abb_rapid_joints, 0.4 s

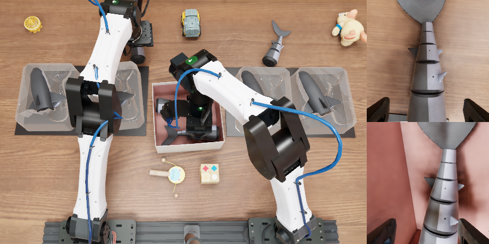R joints 36 127 100 -79 -10 -56, 278 -17 65, -32 -2 -95, 95 -1 -32, 54. L joints -10 148 140 -65 -4 -13, 561 167 71, 29 2 -96, 7 -100 0, 65. Camera 28 38 907, 31 -2 -95, -1 -100 1
T_ROB_R: MoveAbsJ [35.7,127.1,100.0,-79.2,-10.1,-55.7], vmax, fine, tool0;
T_ROB_R: g_MoveTo 53.6;
T_ROB_L: MoveAbsJ [-9.6,148.3,139.8,-64.8,-4.1,-13.3], vmax, fine, tool0;
T_ROB_L: g_MoveTo 65.1;

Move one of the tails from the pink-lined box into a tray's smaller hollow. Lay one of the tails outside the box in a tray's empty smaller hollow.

T_ROB_R: MoveAbsJ [36.6,130.7,98.9,-77.1,-4.0,-52.5], vmax, fine, tool0;
T_ROB_R: g_MoveTo 54.4;
T_ROB_L: MoveAbsJ [-9.6,149.2,133.6,-60.0,-4.0,-13.9], vmax, fine, tool0;
T_ROB_L: g_MoveTo 65.2;
